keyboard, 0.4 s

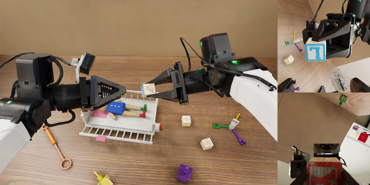R 17 420 327, -96 28 2, 10 42 -90, 29. L -66 395 301, 95 21 24, 29 -87 -39, 54. Camera 703, -3 80 61, 100 4 0

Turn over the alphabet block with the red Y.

R> r1 x12 L> x1
